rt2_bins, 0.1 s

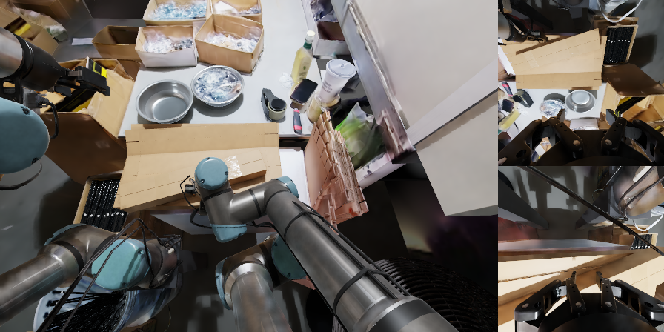R 224 46 47, 16 23 -96, 2 97 24, 47. L 379 268 394, 47 -3 -88, 2 100 -2, 88. Camera -8 -88 754, 43 -5 -90, -5 -100 3

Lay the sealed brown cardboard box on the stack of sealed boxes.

0 133 128 127 130 127 128 234 128 128 128 128 128 128 0
